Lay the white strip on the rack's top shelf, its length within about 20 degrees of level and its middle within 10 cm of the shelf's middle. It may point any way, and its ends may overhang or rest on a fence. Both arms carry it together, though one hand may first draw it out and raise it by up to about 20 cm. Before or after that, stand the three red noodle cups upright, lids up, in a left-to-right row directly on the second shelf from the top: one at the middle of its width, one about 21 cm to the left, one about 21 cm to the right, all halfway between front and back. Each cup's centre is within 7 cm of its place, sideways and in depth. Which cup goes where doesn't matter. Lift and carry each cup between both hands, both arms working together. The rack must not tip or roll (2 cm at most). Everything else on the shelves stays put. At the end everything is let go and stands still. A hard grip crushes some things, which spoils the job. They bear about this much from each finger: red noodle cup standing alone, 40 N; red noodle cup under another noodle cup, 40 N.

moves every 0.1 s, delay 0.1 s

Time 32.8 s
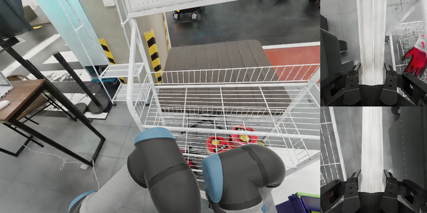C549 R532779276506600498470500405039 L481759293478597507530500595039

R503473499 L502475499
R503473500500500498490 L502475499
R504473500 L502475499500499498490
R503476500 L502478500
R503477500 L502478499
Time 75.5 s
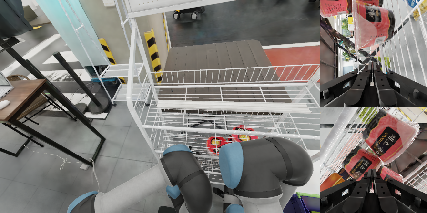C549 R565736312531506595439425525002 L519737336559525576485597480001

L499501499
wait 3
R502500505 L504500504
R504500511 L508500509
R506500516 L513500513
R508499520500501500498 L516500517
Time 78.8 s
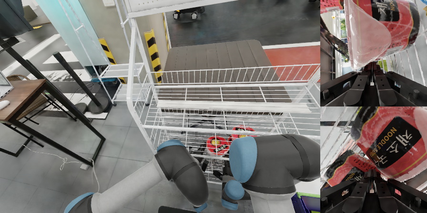C549 R570737335531507595439425526002 L536739352559526576483597480001

R499492503 L505490500
R498487500 L503485498
R496482497 L501480495
R496482496 L500480494
R496485496 L501482495
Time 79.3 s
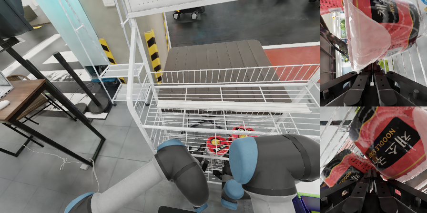C549 R570735335531507595439425526002 L536737352559526576483597480001

R497489497 L502486497
R498493498 L503490498
R499495499 L504492499
R500496500 L504493500
R500497500 L504494500
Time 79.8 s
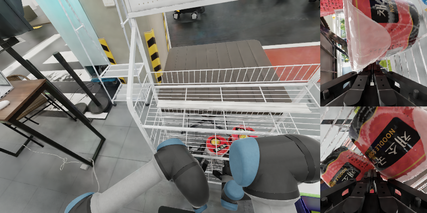C549 R569733334531507595439425526002 L536735351559526576483597480001

R500498501 L504495500
L503497499
L502499499
L502500499
L502501499
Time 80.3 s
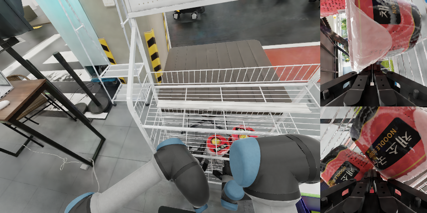C549 R569732334532507595439425526002 L536733351559525576484597480001

L502501499
L502501498
L502501498
L502501498
L502501499
L502501499
L502501499
R497498496500501500498 L500499494
R495496491 L498497489
R492494486 L496495485499502500499
R491493483500501500498 L494493482
R490492481 L494493480
R489491480501501500498 L493492479500503500499
R489491480 L493492479
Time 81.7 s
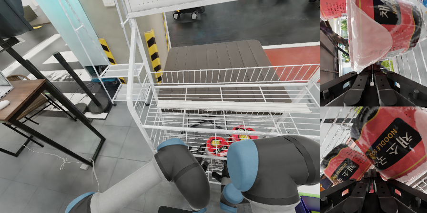C549 R567730329533507594440425527002 L535731347560526576484597480001

R489491480501502500498 L493492479
R489490480 L493492479
R489490480 L493492479
R489490480 L494492479500502500499
R489490480 L494492479
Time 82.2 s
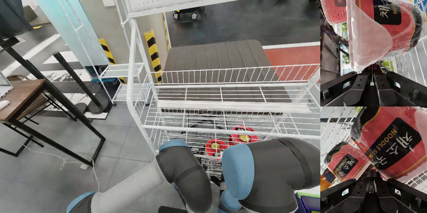C549 R564727323535507594440425528002 L532729342561525575484597481001

R489490481500501500498 L493492479
R489490481 L493492479500502500499
R489490481 L493491479
R490491482 L494492480500502500499
R490491482501501500498 L494492480
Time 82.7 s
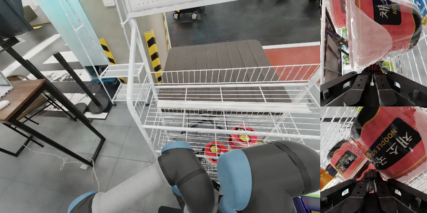C549 R562724317536507593440425529002 L530726336562525574483597481001

R490491482 L494492480500502500499
R490490481 L494491479
R490490481 L493491479
R489489481500501500498 L493491479500502500499
R489489481 L493491479
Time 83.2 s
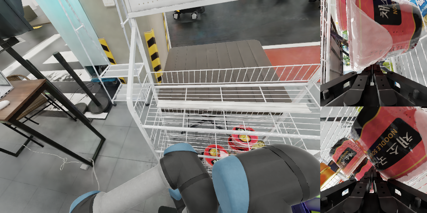C549 R559722311537506593441425529002 L527723330563525573483597481001

R489489481 L493491479
R489489481 L493491479499502500499
R491492485 L495493482
R491492485 L495493482
R491491485501500500498 L495492482
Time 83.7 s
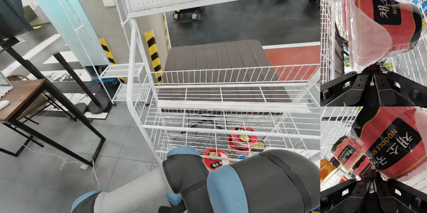C549 R557718305538507592441425530002 L525720324564525573483597481001

R491490484 L494491481
R490489483 L494490480500502500499
R490488482500501501498 L494490479
R490488482 L493490479
R490488482 L493490479
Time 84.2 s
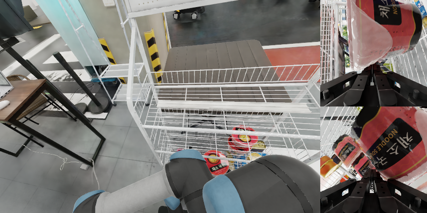C549 R554715299539506592441425530002 L523717319565525572483597481001

R490488482 L493490479
R491491485 L495492483
R491490486 L495491483
R491490486 L495490483
R491488485 L494489481
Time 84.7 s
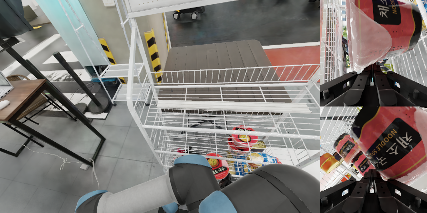C549 R552712294539507592442425531002 L521714314565525572483597481001

R491487484 L494488480
R491487483 L494488480
R491487484 L494488480
R491486485 L494487481
R490485485501499500498 L493486481
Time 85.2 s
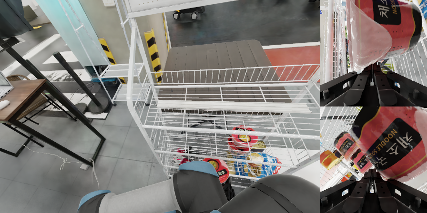C549 R550708289539507592442425531002 L518710309565525572483597481001

R490484486 L493486482
R490484486501498500498 L493485482500500501499
R492487489 L495488485
R492486490 L495487486500499500499
R492485491 L495486487
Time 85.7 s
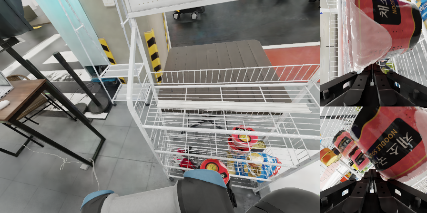C549 R548704284539506592441425530002 L516705304565525572483597481001

R492483492500498500498 L494484487
R492483492 L494484487
R492481493 L494482488500499500499
R492480494500498500498 L494481489
R492479495 L494480490500498501499
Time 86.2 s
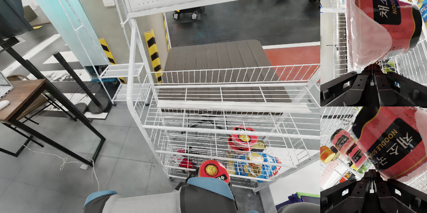C549 R546699281538507592441425529002 L514700300564525573483597481001

R492480496500497500498 L494481491
R492480498 L494481493
R492479499 L494481494500499500499
R492478501500497500498 L494480495500499500499
R492477501500497500498 L494479496500498500499
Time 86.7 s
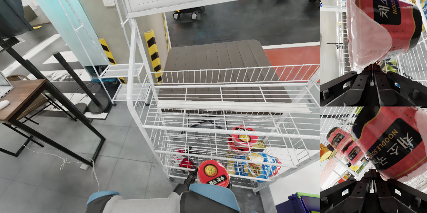C549 R544693279536507593440425528002 L512694298562525574484597481001

R494482502 L496484497
R494482503 L496484498
R494482504500497500498 L496484499500498501499
R494480505500497500498 L496482500
R493478506500497500498 L495480501
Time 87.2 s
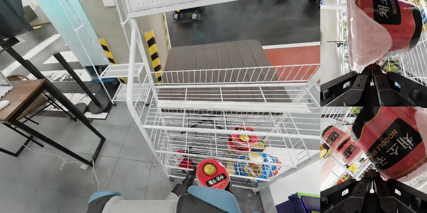C549 R543686280534507594440425527002 L510688298561525575484597481001

R494480506 L496482501500498501499
R494480508500497500498 L495482502
R494480509501497500498 L495482503500498501499
R493479511501496500498 L494481504500497501499
R493479512501496500498 L494481505499497500499
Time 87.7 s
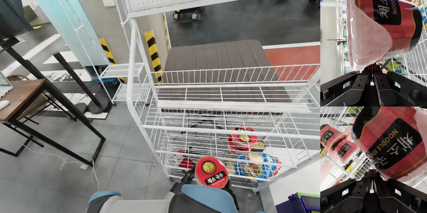C549 R541680281532507595439425526002 L509682298559525577484597481001

R493483511500497500498 L495485505
R493483512500497500498 L494485506499497500499
R492483514500496500498 L493485507
R492482516500496500498 L492485509500497501499
R491482517500496500498 L492485509500497501499
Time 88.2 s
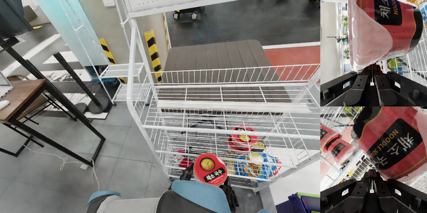C549 R540675283529507596438425524002 L507676300557525578485597479001

R491482518500496500498 L492485511500496501499
R491483519501496500498 L491486512500496501499
R490483521501495500498 L491486513500496501499
R490484521501495500498 L491487513500496501499
R490485522501495500498 L490489514500496501499
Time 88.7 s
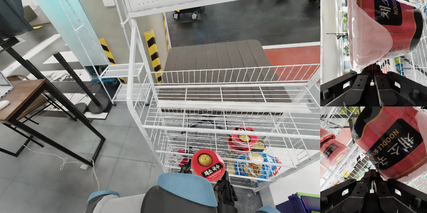C549 R538670288525507597437425521002 L505671303554525580486597479001

R490486523500495500498 L490490515500496501499
R490487524500495500498 L490491516500495501499
R489487525500495500498 L490491516500495501499
R491489522500496500498 L491493514500496500499
R490490523501496501498 L491494515500496500499
